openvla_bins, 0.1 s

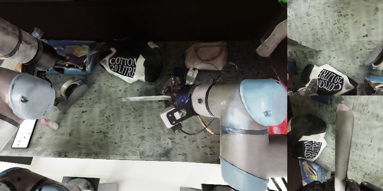R 62 8 524, -46 -1 89, 5 100 4, 16. L -251 -92 560, 27 15 95, -96 3 27, 87. Camera 774, -2 -48 -88

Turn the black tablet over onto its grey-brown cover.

128 137 132 112 128 128 0 140 131 143 122 137 125 254
